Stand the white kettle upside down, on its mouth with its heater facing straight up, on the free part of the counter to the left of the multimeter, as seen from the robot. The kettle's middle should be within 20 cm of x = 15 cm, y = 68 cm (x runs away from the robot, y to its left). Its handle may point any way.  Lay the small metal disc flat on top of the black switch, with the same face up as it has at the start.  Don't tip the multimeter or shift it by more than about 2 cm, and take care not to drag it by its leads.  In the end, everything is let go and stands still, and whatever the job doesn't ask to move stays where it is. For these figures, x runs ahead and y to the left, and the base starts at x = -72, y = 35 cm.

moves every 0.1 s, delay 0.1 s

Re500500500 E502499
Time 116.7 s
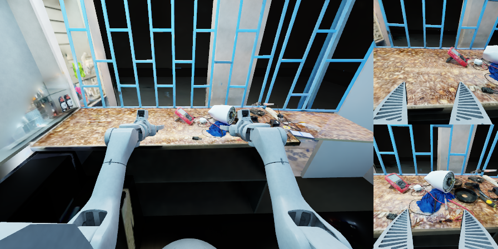C530 R567614440501545589600500498119e552591284 L451614442503544590600498498119e438592285 E500530

R500498499501500502500e501501498
R499496499503501505500e501503494
R501494498504502507500e502505491
R503493495505502509500e503506488
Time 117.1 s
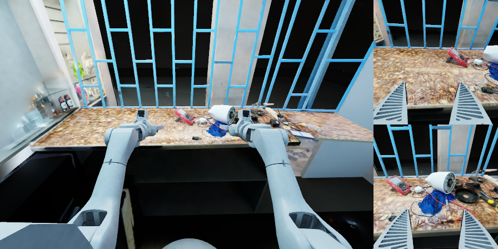C530 R566613440500542591600506498119e553592282 L451614442503544590600498498119e438592285 E500530

R506490494506503511500e504508485
R509488492507504513500e505508483
R514485490508505514500e505509480
R520483486509507516500e505509477
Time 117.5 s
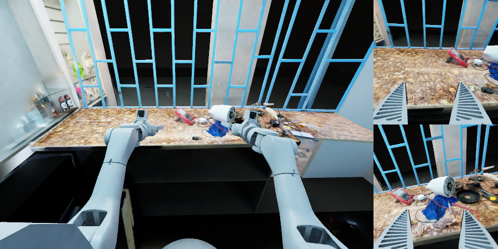C530 R569607437497532595597525495119e554595276 L451614442503544590600498498119e438592285 E500530

R526482483509508517500e505509476
R533482480508510518500e506509474
R540482476508511520500e507508473
R547482472508512521500e507508471
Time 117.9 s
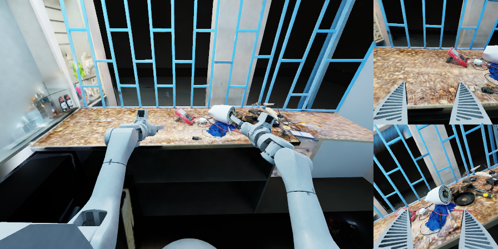C530 R580598430502520598585551488119e556599267 L451614442503544590600498498119e438592285 E500530

R553486468507513521500e507507470
R557488464507514521500e507506468
R560492460506514522500e507505467
R560497456505514522500e507503467
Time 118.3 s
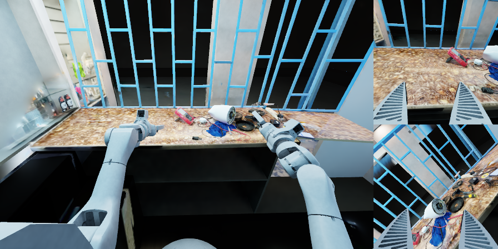C530 R602592416516512598561577481119e559601255 L451614442503544590600498498119e438592285 E500530

R560501454504514522500e507502466
R557506452503514522500e507501467
R554510452502514522500e507500468
R548513452501512521500e507498469
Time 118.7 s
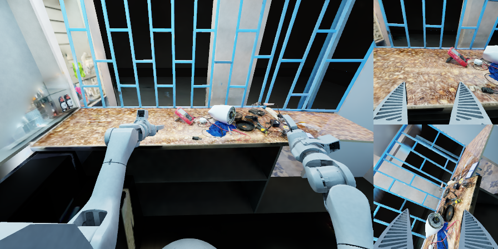C530 R625593398530514594529593476119e562601243 L451614442503544590600498498119e438592285 E500530

R543515453501511521500e507497470
R536517455500510520500e507496472
R530519458499509518500e506496474
R524518462499508517500e506495476
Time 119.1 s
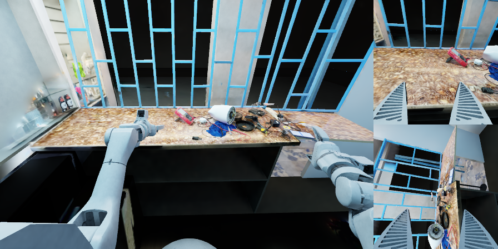C530 R640599380538523590497597476119e564600232 L451614442503544590600498498119e438592285 E500530

R519517466499507516500e505495478
R514515470498506514500e505495481
R510513475498504511500e504496484
R507510480499503509500e503496487
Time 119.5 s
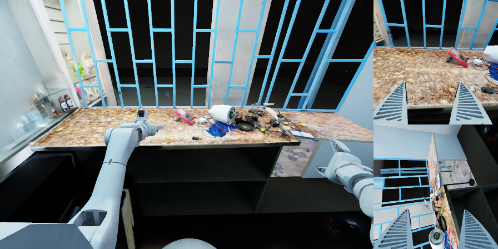C530 R645606368539533586476594475119e566599225 L451614442503544590600498498119e438592285 E500530

R504508485499502507500e502497490
R503505491499502504500e501498494
R502502496e500499497
hold
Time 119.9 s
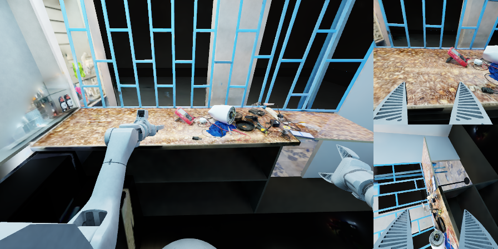C530 R647608364539536585469592475119e567598222 L451614442503544590600498498119e438592285 E500530

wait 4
B505499504
B510498509
B515498512
B519497514
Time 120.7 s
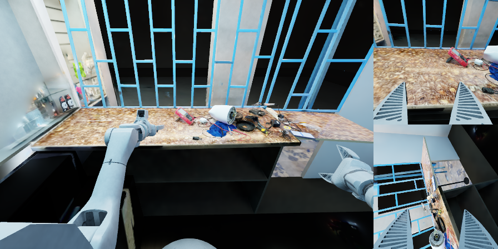C530 R646608366538536585469592475119e567598224 L450614442502544590600498499119e438592285 E500530

B520496515
B521496515
B521496515
B521496515
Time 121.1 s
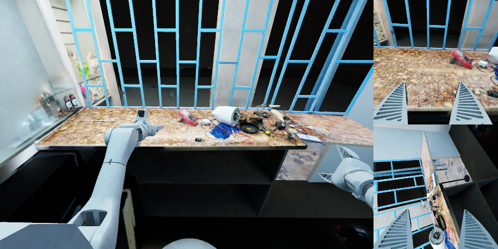C530 R647608368538536585469592475119e569598225 L451614443501544590600498500119e439592286 E500530

B522496515
B522495515
B522495515
B522495515
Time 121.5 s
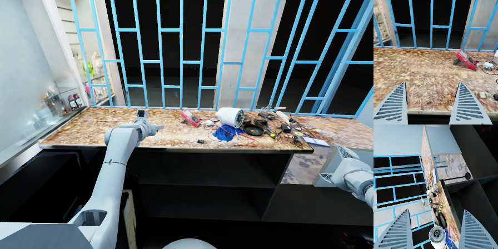C530 R645611367538536585469592475119e567601224 L450617443502544590600498499119e438595285 E500530

B521495515
B521495515
B521496514
B521496514
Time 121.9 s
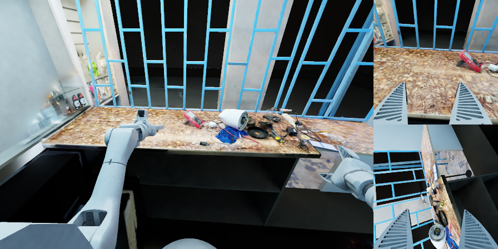C530 R642605368538536585469592475119e563595225 L447611444502544590600498499119e434589287 E500530

B521496514
B521495515
B521495515
B521495515
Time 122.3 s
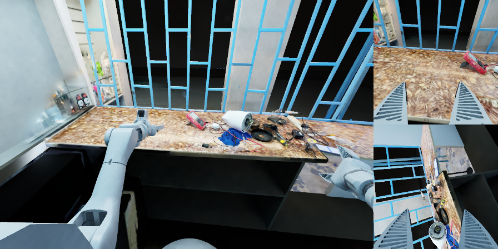C531 R646609368537536586469592475119e569599224 L449615441501544590600498500119e439593284 E500530

B522495515
B522495515
B522495515
B521495515
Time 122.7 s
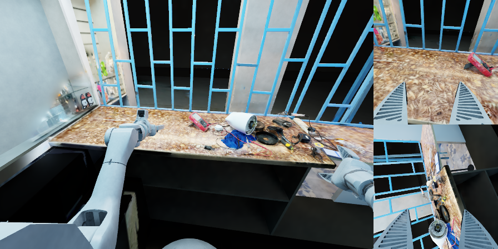C530 R641609367537536585469592475119e563599223 L444615441501544590600498500119e434593284 E500530

B521496515
B521496515
B521496515
B521496515
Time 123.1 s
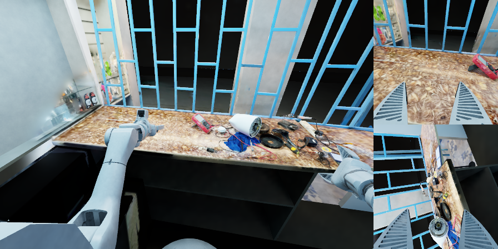C530 R649605367538536585469592475119e571595223 L453611441501544590600498500119e442589284 E500530

B521496515
B521496514
B522496514
B522496515
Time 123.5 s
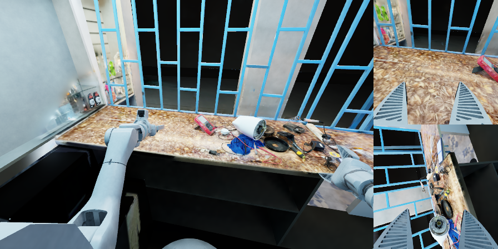C530 R645605366539536585469592475119e565595224 L450612444503544590600498498119e436590287 E500530

B522496515
B522497515
B522497515
B521497515
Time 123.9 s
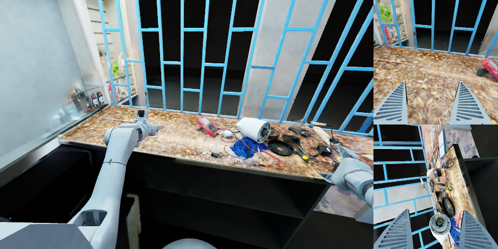C530 R647610366538536585469592475119e568600223 L451616442502544590600498499119e439594285 E500530

B521497515
B521497515
B522498515
B522498515
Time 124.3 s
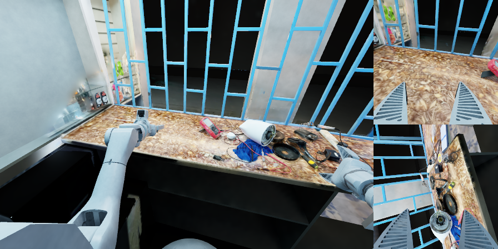C530 R646610365538536585469592475119e568600223 L450617441502544590600498499119e438594284 E500530

B522498515
B522498515
B522497514
B522497515
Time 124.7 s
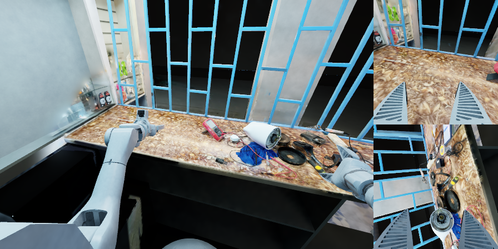C529 R648604370538536585469592475119e570594226 L451610444501544590600498500119e441588287 E500530

B522497515
B522497515
B522498515
B522498515
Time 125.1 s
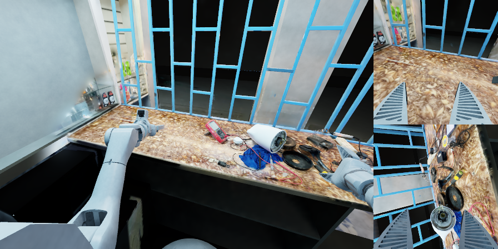C530 R644606370537536585469592475119e567596226 L448613444501544590600498500119e437590286 E500530

B522498515
B521498515
B521497515
B521497515
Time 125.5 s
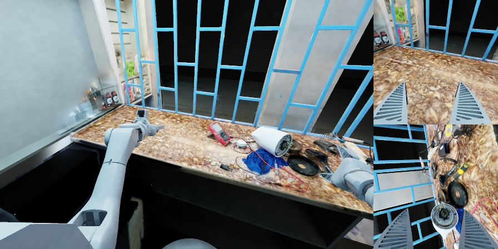C530 R648608366538536585469592475119e569598224 L453614443502544590600498499119e440592285 E500530

B522497514
B522497514
B522497515
B522497515
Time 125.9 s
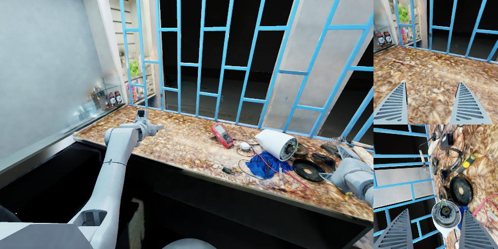C529 R648604370537536586470592475119e571594226 L451611443500544590600498501119e441588286 E500530

B522497515
B522497515
B522498515
B522498515
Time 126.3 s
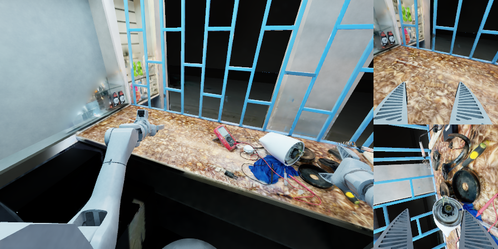C530 R647609368537536586469592475119e569599224 L450615442501544590600498500119e440593284 E500530

B522498515
B522497514
B522497514
B522497515
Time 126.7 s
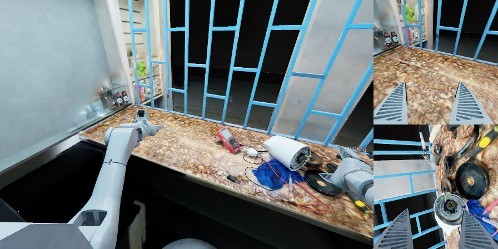C530 R647602365538536585469592475119e569592223 L452609441502544590600498499119e440586284 E500530

B522497515
B517498511
B512499506
B507499503
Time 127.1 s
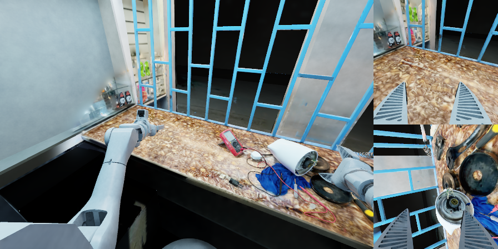C530 R646608365539536585469592475119e566598222 L450614441502544590600498499119e437592284 E500530

hold
hold
hold
hold
R501502507500499500480
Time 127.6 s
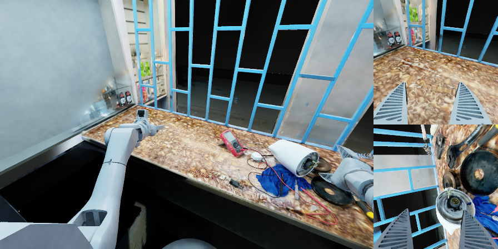C530 R646608364539536585469592475119e566598222 L451614441502544590600498498119e437592284 E500530

R502505515500499500480
R503508526501499500460
R504509534501499500464
R507510535500500499460
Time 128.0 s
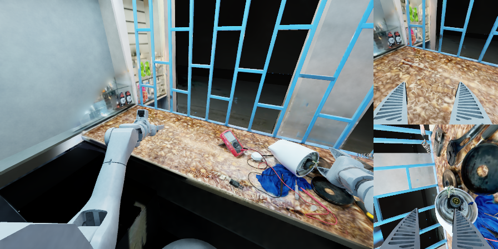C530 R647612372537536585468592475059e569599228 L451614441502544590600498498119e437592284 E500530

R510509534500500499477
R511507526501500499480
R510505521501500499492
R504503512
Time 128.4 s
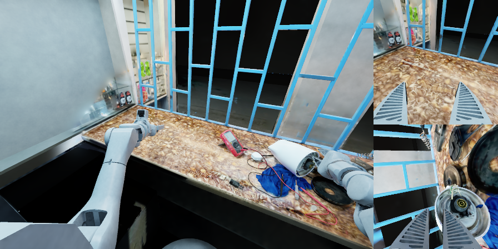C530 R650616382538536585469592475027e572601237 L451614441502544590600498498119e437592284 E500530

R502499505
hold
hold
hold
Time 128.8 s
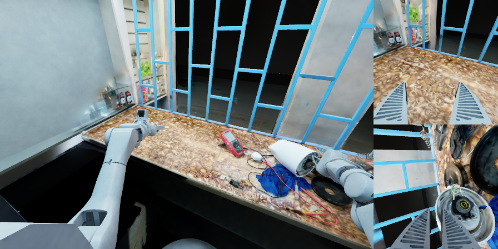C530 R651615384538535586469592476027e573601240 L451614441502544590600498498119e437592284 E500530

R503503507
R506505513
R506505516
R506504516
R505504514
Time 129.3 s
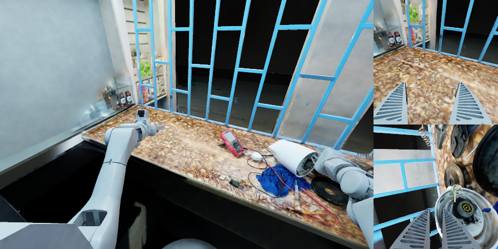C530 R653618389538536585469592475027e574601244 L451614441502544590600498498119e437592284 E500530

R504503512
R502502507500500500474
R501500503500500500474
R500500501500500500492
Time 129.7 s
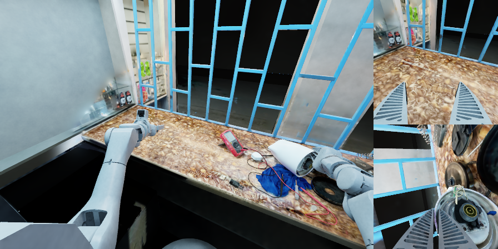C530 R654619392538535585469592476007e575601247 L451614441502544590600498498119e437592284 E500530

R500500500499500500494
R500500500499500500494
R500500500500500500494
hold
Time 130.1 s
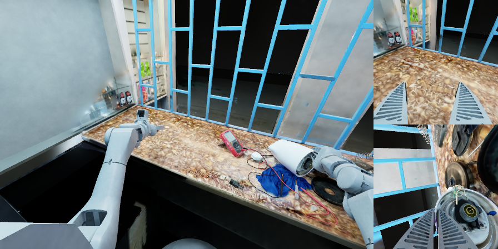C530 R654619392538536585469592475007e575601247 L451614441502544590600498498119e437592284 E500530

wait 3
R500491500
R500483500
R500465501
R501451502
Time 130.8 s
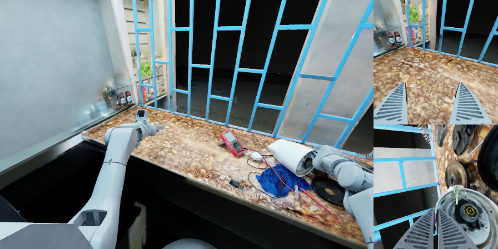C530 R653615391537538585468591473007e576600248 L451614441502544590600498498119e437592284 E500530

R497442508502498496494
R492443512501495493494
R485442518501492489494
R478440524501489487494
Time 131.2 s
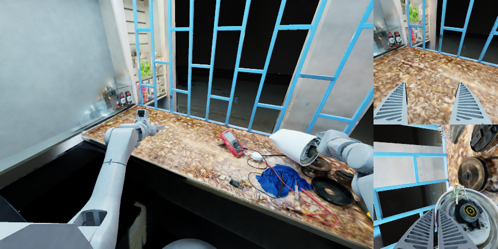C530 R650595395535535587477593472007e582598251 L451614441502544590600498498119e437592284 E500530

R472444525501487487494e533488510
R471448524501487487494e534486508
R467459520500486485494
R464464518501486484494
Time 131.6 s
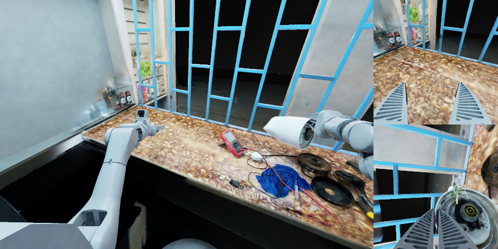C530 R638577404524530592500595469007e593594254 L451614441502544590600498498119e437592284 E500530

R459473517501484483494
R456478515500483482494e529483498
R455486513500483482494e529482497
R456491511499483482494
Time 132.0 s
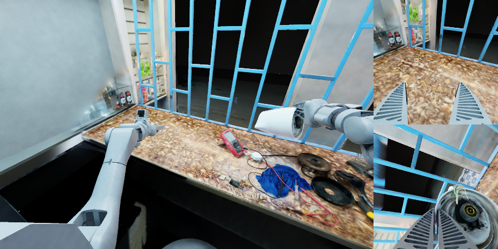C530 R620569411509526596529592473007e603589255 L451614441502544590600498498119e437592284 E500530

R456493511499483482494
R456490512500484483494
R456489512500484483494
R457488512500484482494
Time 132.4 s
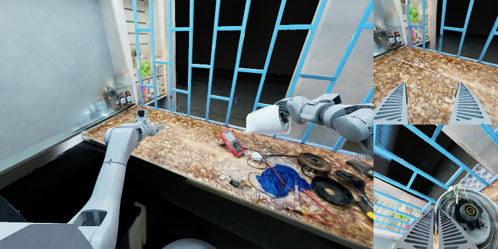C530 R601568415492528596555581481007e611581258 L451614441502544590600498498119e437592284 E500530

R458487512501484481494
R457487512501484482494
R457487511501484482494
R457486512502484482494
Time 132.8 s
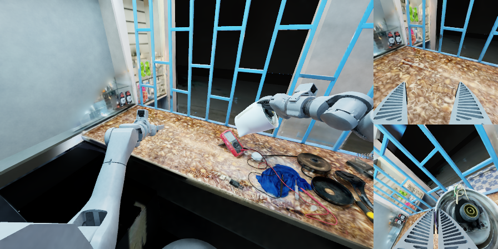C530 R581568419477533591576565496007e616573267 L451614441502544590600498498119e437592284 E500530

R458485512502484482494
R457485512502484482494
R457483513502484483494
R455483513502485483494
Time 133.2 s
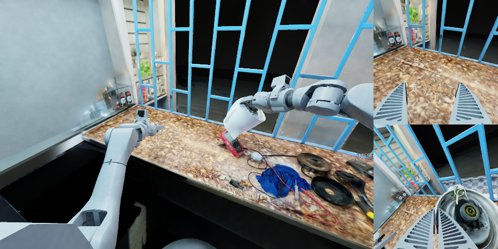C530 R562570423465542584589544515007e616565280 L451614441503544590600498498119e437592284 E500530

R452483513503485484494
R449484513503484484494
R448487512502483484494
R447487512502484484494
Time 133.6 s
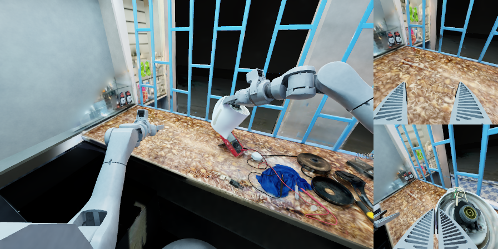C530 R541571426458552574591522536007e608558298 L451614441503544590600498498119e437592284 E500530

R446488511502484484494
R444490510501484484494
R446491510501484485494
R447492510502483485494e467457532
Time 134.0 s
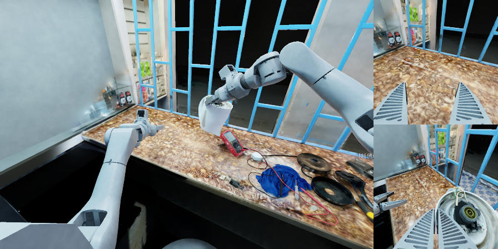C530 R520574429455564563582502557007e595547314 L451614441502544590600498498119e437592284 E500530

R455496510502484485494e471456526
R463493513503485485494
R470497512503490490494
R472503509503494495494
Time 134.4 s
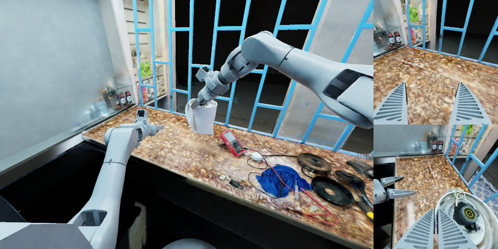C530 R505579431457573553568487572007e584536322 L451615441503544590600498498119e437592284 E500530

R479518507502498498494
R484527505
R492536503
R497541502e503520494
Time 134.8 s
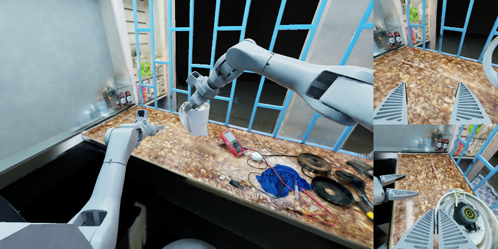C530 R498590432458573553566485574007e579539323 L451615441503544590600498498119e437592284 E500530

R500541502
R500539503
R501532503
R502525503
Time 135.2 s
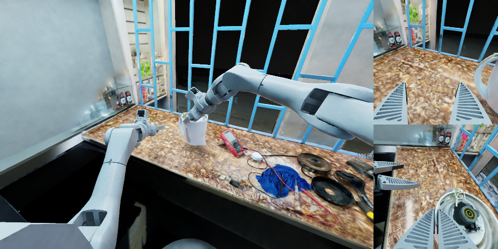C530 R498606432458574553566485574007e579545321 L451615441503544590600498498119e437592284 E500530

R500510503
R500502503
R500497504
R500496504
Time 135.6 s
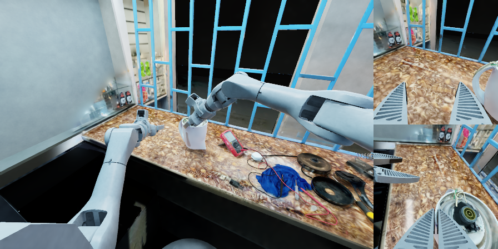C530 R498610432458573553566485574007e579548320 L451615441503544590600498498119e437592284 E500530

R501496503
R501497503
R500497503
R500497502
R500498501
hold
R500504501501500502494
R500510500501500503494
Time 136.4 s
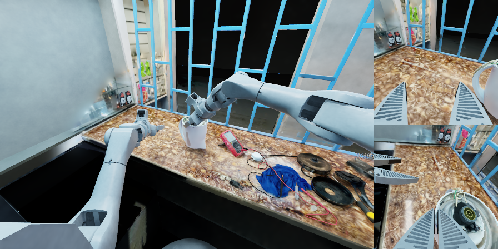C530 R498609433457572554566484573007e580549320 L451615441503544590600498498119e437592284 E500530

R501514499
R500512499501500501494
R500509499
R501509498
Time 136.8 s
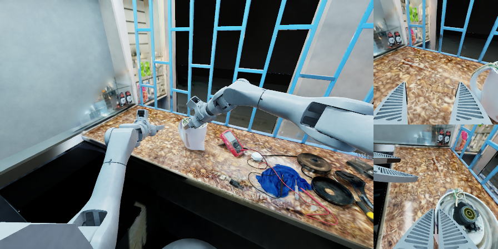C530 R498614433456571555567485573007e581551318 L451615441503544590600498498119e437592284 E500530

R500505499500500500521
R500504499499500500521
R501504498499500500517
R501504498
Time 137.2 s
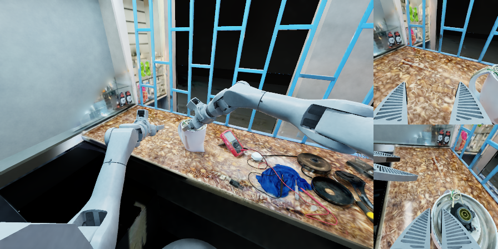C530 R498614433455570555567485573026e581552318 L451615441503544590600498498119e437592284 E500530

R500503498
R500503497
R501503498
R501503498
R500502498
hold
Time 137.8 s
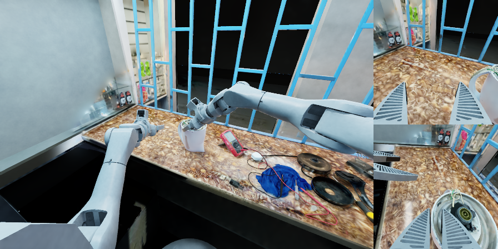C530 R498614433455571555567485573026e582552318 L451615441503544590600498498119e437592284 E500530

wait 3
R504495495
R507489491
R513480486
R516474483
R521474481
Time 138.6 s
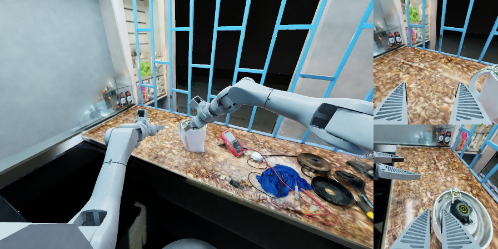C530 R502608427455571555566486573026e588550316 L451614441503544590600498498119e437592284 E500530

R524475481
R531482480496500496506
R537490478491500492506
R546490477488501489511
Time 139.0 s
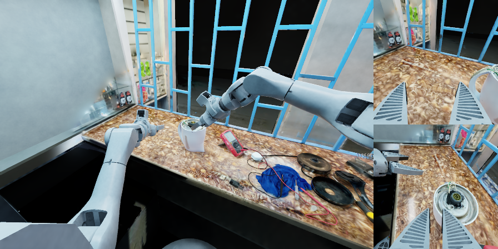C530 R513603418459577549565487575030e596545314 L451614441503544590600498498119e437592284 E500530

R554493475486501488509
R557495477486501487512
R558496480487502487509
R554500482487502488509e501459505
